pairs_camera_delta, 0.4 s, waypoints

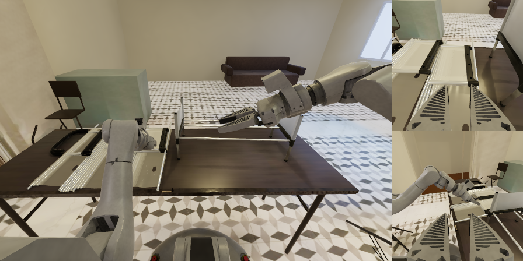R 88 -19 514, -88 30 37, 19 -49 85, 50. L -246 75 826, -8 18 98, 100 -4 9, 50. Base. Camera 596, 1 -87 -50

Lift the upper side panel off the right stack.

R: position x=+0 y=+0 z=+0 rotation rx=-0.3 ry=+0.2 rz=-0.1 grip=-1 | L: position x=+0 y=+0 z=+0 rotation rx=+0.7 ry=+0.2 rz=+0.1 grip=-1 | base forward=+20 left=-3 turn_left=-0.1
